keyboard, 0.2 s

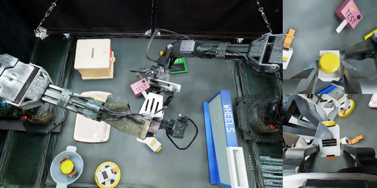R 52 626 182, -26 42 -87, -49 72 50, 40. L 28 612 167, 15 91 39, 25 -42 87, 30. Camera 784, -1 93 36, 100 1 0

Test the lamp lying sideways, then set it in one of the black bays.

R> x40 L> z13
